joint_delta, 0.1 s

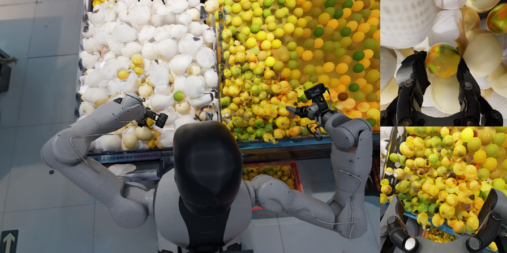R joints 24 27 14 -117 14 -18 63, 356 -451 322, 77 29 -57, 37 -93 2, 121. L joints 125 54 -115 -107 44 -43 -6, 401 225 100, 7 -13 -99, -88 46 -13, 43. Camera 22 31 1172, 29 -2 -96, -9 -100 -1

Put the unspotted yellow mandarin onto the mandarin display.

L442513530492492483536486
